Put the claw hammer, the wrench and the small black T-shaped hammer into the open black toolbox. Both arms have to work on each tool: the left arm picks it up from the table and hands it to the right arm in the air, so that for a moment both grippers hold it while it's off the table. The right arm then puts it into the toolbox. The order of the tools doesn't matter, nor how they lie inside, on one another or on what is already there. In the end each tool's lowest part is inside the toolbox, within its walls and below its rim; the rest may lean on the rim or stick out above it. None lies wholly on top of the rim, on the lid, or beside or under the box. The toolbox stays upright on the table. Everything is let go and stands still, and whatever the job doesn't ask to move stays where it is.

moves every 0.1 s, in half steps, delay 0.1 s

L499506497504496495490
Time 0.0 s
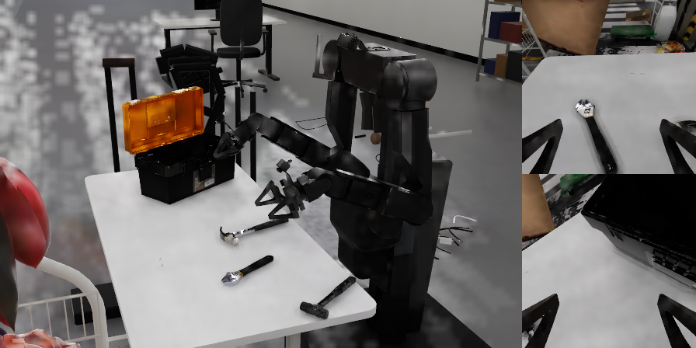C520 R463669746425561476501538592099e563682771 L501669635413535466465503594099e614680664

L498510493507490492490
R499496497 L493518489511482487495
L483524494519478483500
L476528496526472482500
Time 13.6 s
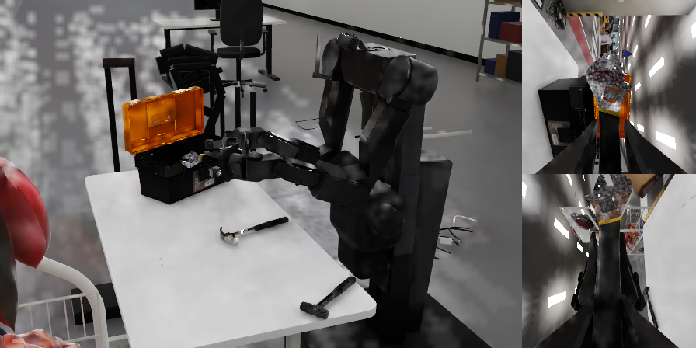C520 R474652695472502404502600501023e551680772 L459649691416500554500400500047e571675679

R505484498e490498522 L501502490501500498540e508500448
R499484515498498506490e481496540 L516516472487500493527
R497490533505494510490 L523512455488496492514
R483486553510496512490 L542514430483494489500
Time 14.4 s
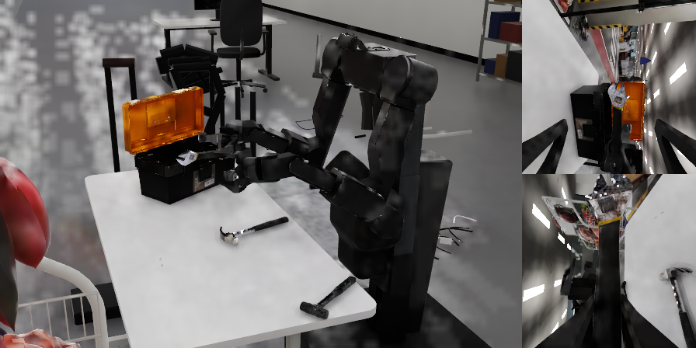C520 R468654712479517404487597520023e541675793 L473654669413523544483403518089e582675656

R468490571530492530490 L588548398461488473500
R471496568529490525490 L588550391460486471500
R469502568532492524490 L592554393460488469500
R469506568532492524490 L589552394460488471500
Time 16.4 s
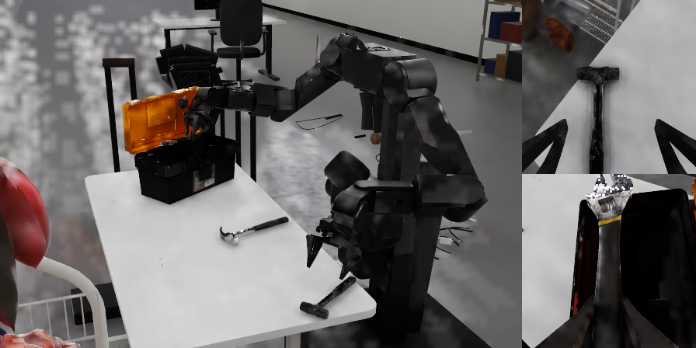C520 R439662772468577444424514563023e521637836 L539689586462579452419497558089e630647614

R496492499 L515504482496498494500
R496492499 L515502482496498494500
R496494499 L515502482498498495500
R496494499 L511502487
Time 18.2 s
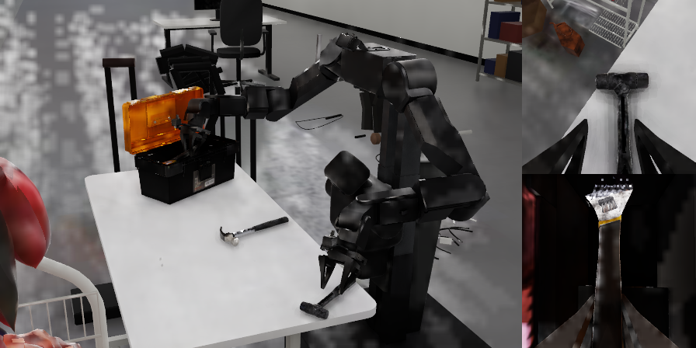C520 R437680776482590461424513564023e514635831 L542697575466578447419505559047e631646614

R501572485514498484490e469498463 L474548518509500505500
R501546492510498491490 L473536522509500505500
R501534485506498494490 L476530525509498505500
R501518485 L475524527509500505500
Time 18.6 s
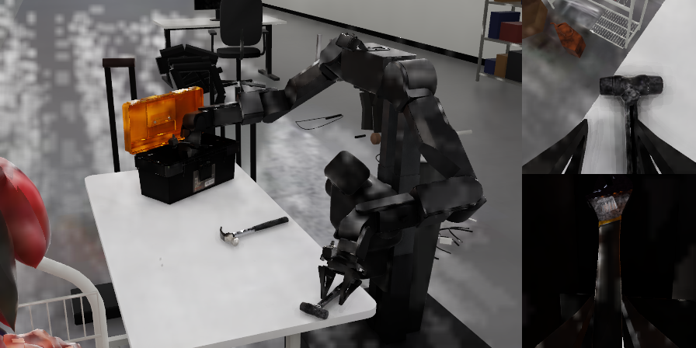C520 R437692776492595469425514564023e510635826 L542701573466577446419505559047e629648614

R502508484 L478524532509500505500
R504506484 L478524532509500505500
R504506484 L480524533509500503500
R504506484 L480524533511500504500
R504506484 L480522533509500505500
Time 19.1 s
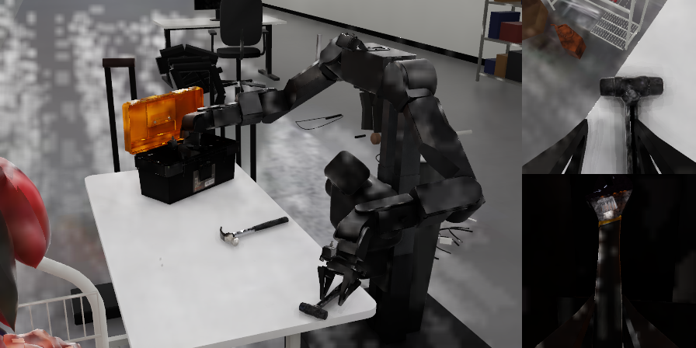C520 R437693776492595471425514564023e509635825 L541701572465577446419504558047e629648615

R503506486 L485522529508500503500
R503506491 L492518523506502500500
R501502503 L497518520506502500500
R498500512 L498518518506500500500
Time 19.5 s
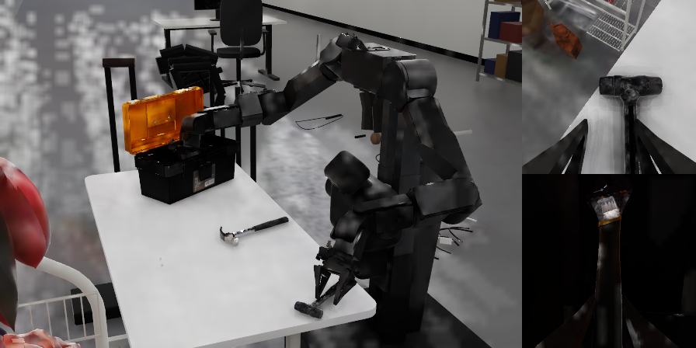C520 R437694773493595470424515563023e508636823 L539702574463577447419502559047e628649615

R499500510 L498518518
R499500508 L498518518
R501500504 L498518518
L498518518
L498518518
L498498512505502498500
L496478505507502498500
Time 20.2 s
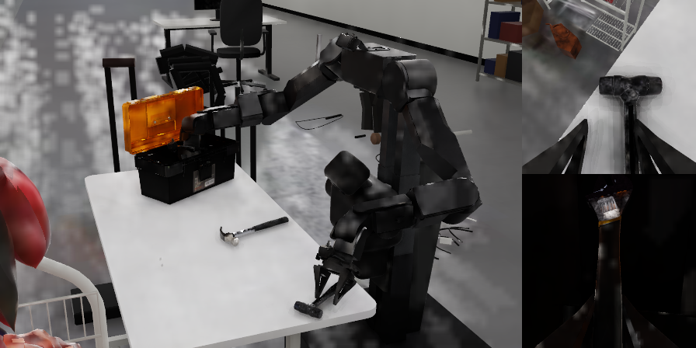C520 R437694773493595470424515563023e508636823 L539702574464577448419501558047e627649615

L491478507
L488480504
L487486506
L484488509
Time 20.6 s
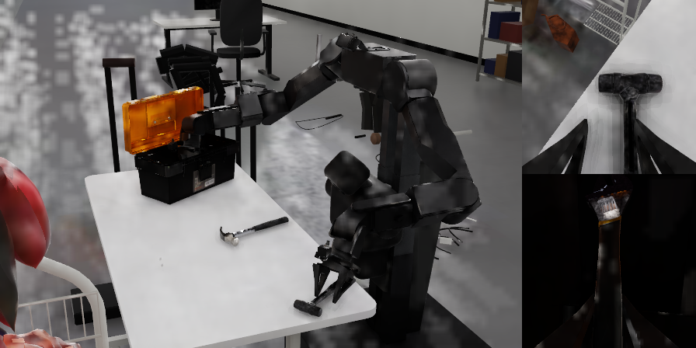C520 R437694773493595470424515563023e508636823 L539702576465580451419500558047e627649615

L481486510
L481488512
L482488508
L483486507
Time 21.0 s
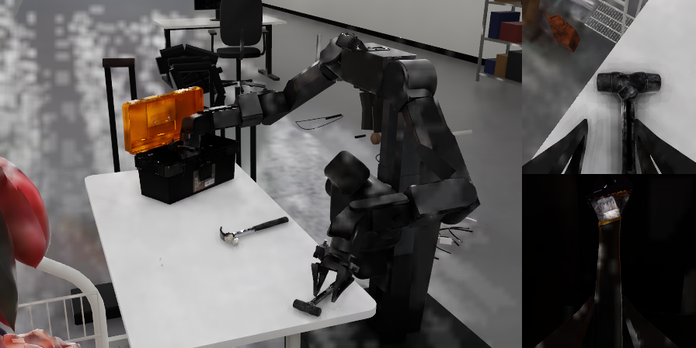C520 R437694773493595470424515563023e508636823 L538702577466580451419501558047e626649615

L485486505
L485486505
L485486505
L485486505
L488488504
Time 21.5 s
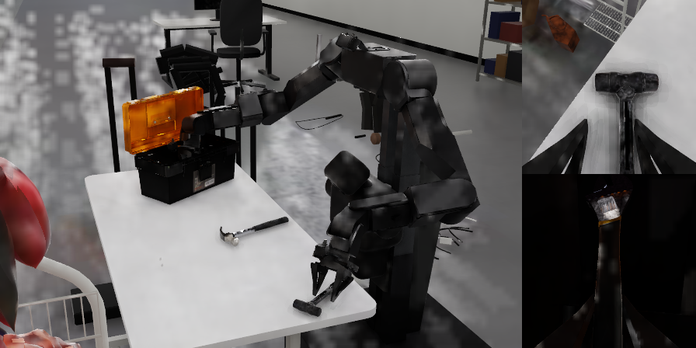C520 R437694773493595470424515563023e508636823 L537701577465580451419501559047e626649615

L492494504
L495498502
hold
hold
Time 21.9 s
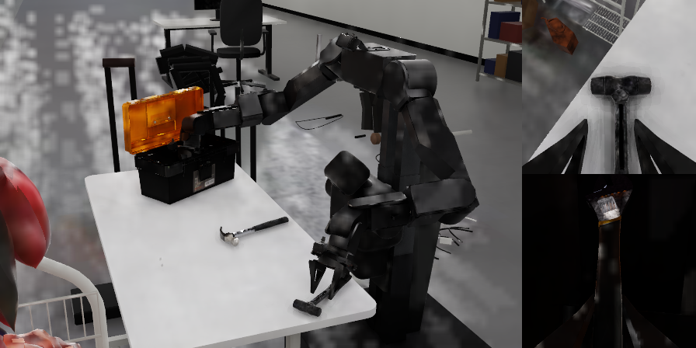C520 R437694773493595470424515563023e508636823 L536700577464579450419501559047e625649615

hold
hold
L495506509499500502521
L488510515499500502521
L488520515500500500511
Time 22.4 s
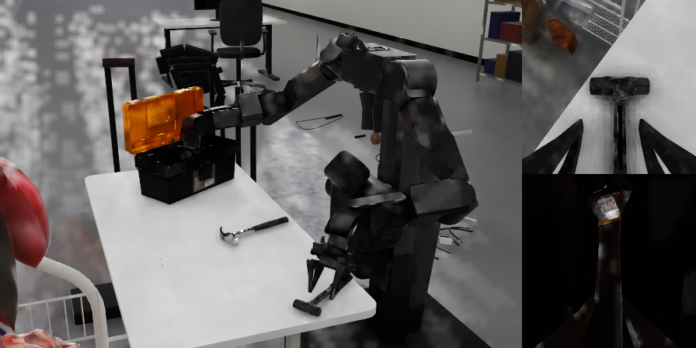C520 R437694773493595470424515563023e508636823 L535701579464579450419500559066e625650615

L491524507
L501522498
L508522494
L508516494
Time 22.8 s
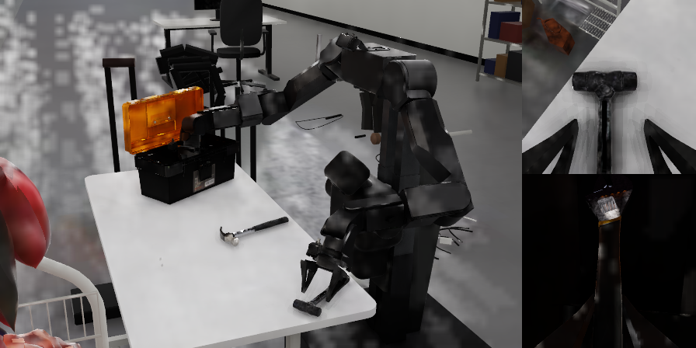C520 R437694773493595470424515563023e508636823 L533703581463578450420500559067e623652617

L508512496
L506510496
L506510496
L506508496
L506508496
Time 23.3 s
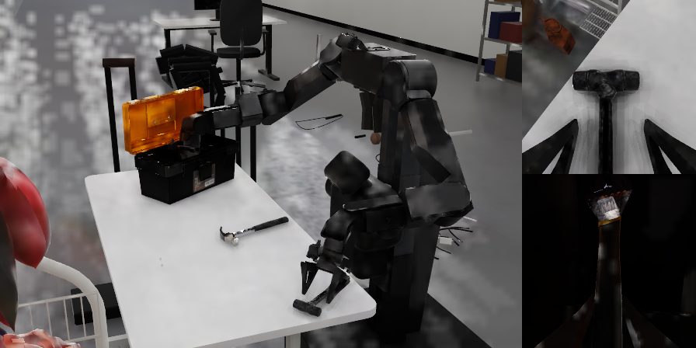C520 R437694773493595470424515563023e508636823 L534704580463578450419500559067e623653617

L505506498
L503504499
hold
hold
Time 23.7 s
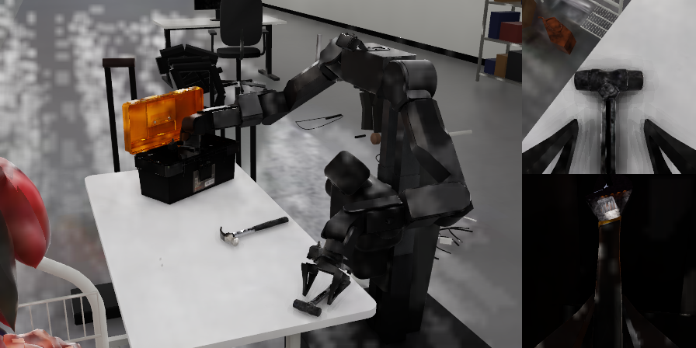C520 R437694773493595470424515563023e508636823 L534704580464579450419500559067e623653617

R500500500500500500526 L503502499500500500460
R500500500500500500526 L505502498500500500460
R500484500497500503522 L505502498500500500460
R499468502493500508500 L506500496500500500468
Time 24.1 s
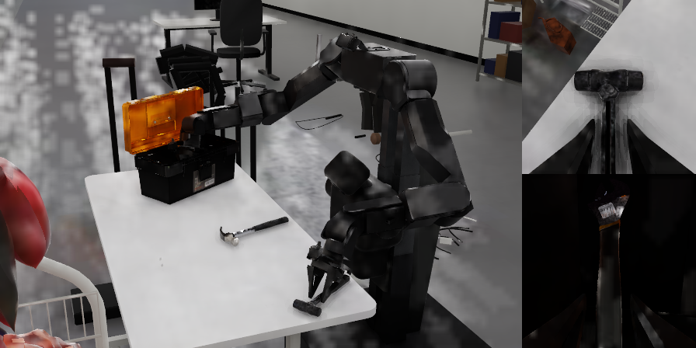C520 R437694773493595470424515563045e509636824 L534704580463578450419500559024e623653617

R503442503488500515500 L506500496500500500484
R502422501482502521500e529478551 L506500496500500500487
R503398499479500529500e535474557 L505480498500500500487
R505388504481500529500 L505462498500498500487
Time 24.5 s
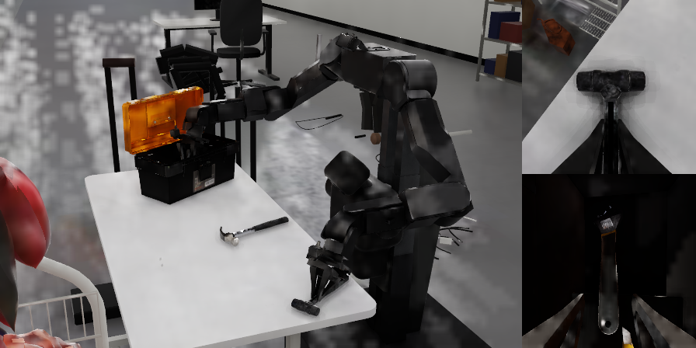C520 R436680776479590461424510564047e514633832 L534704580463578450420500560013e623653617

R512388483470502523500 L491432514505502504490
R520392469465504519500 L473406528509506512490
R530424447463508502500 L448400549513512522490
R539452431462508487500 L427400561519512530490
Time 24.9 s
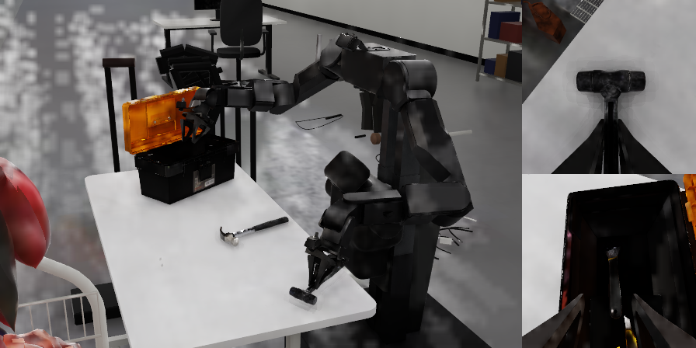C520 R438662773467577446426515566047e520631839 L531699590461583460421492560013e623653617

R542476417462506480500 L418410575525512532490
R546490406460506475500 L414424592528512534490
R548496402461506473500e512572455 L414438609533514533490
R546492406460506475500e515574452 L416438610533514531490
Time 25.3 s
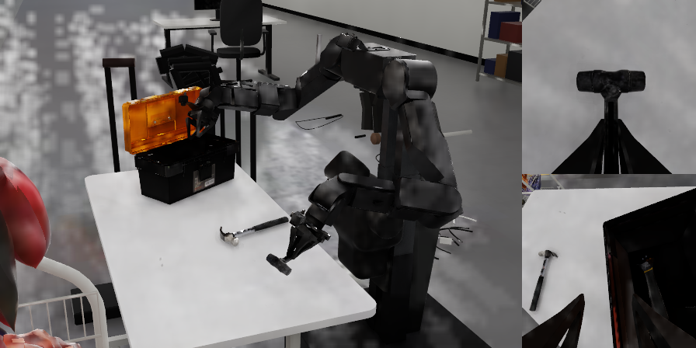C520 R444657761472567431437541566047e522637837 L517686606444580480429466562013e617656620

R546486406458506476500 L418432598531512532490e440550555
R546488412460506475500 L416430599533512533490e435552562
R544486414458506474500 L418436604535510532490
R544484412458506474500 L421436601532512530490
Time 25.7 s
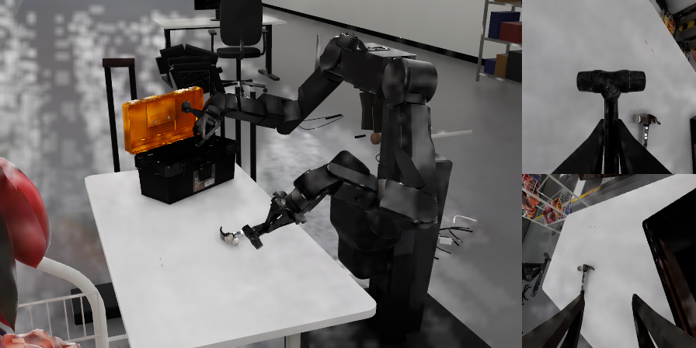C520 R452655744477549416454571553047e526650827 L499677631428569508445436554013e604667632

R546486412461508473500 L423432598531510532490
R548486413460508475500 L423434596533510531490
R548484413458506474500e538572418 L423440598534510529490
R545484416459506473500e543572409 L423444591532510529490
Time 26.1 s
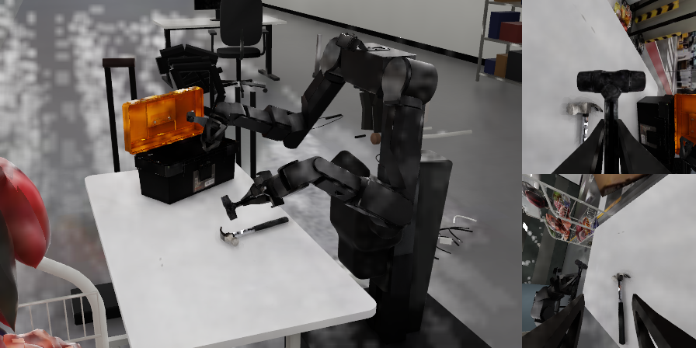C520 R458654731478533408471587539047e530660818 L486667650418551527463417542013e593673644

R544480412456508474500 L424450594535510527490
R546480414458510474500 L425452592535508525490e435512592
R551486404463508474500 L426454595535510525490
R555486394464506476500 L427454597535512525490
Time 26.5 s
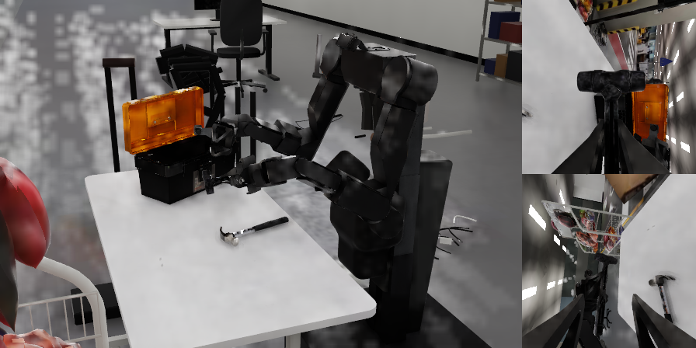C520 R466652713473511404493599513047e539673799 L469656674414521546486403519013e580676663

R550486403474500484500 L444468580529508519490
R542492419484498490500 L457478565523506513490
R529496442492498497500 L474486544516504508490e484494503
R524498456494498498500e517510457 L480488527511502506490e490494480
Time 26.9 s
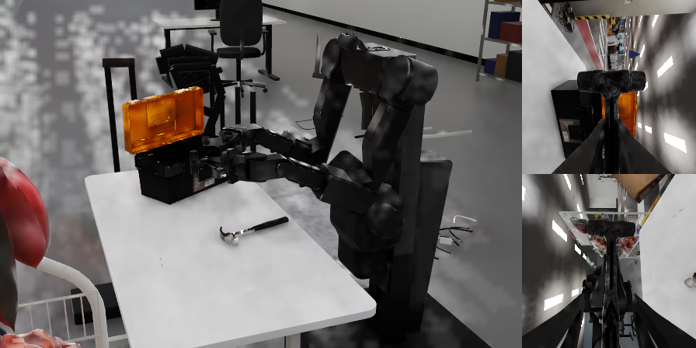C520 R471650700471502404500600502047e544677786 L461651689415504552497400502013e573676674

R519500471e515508469 L492496510496502505490
R513500481495498496500 L497504484
R507500492 L501506479
R507500492 L501506479
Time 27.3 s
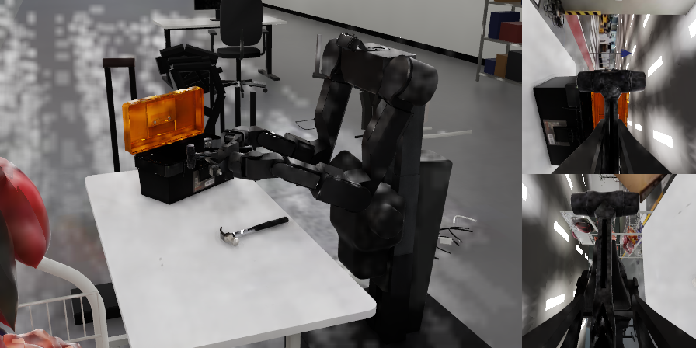C520 R472650696470500404500600501047e546678782 L459649694416499554500400498013e572675674

R507500492 L501504479
R507500492 L501504479
R507500492 L501504479
R504500495 L502504484
L501500490
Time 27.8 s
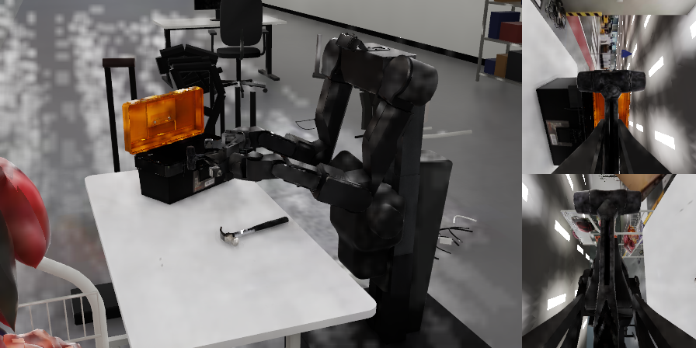C520 R473650696471500404500600500047e546678782 L459650692415500553500400500013e572675673

L499498496
L499498496
L501498496
hold
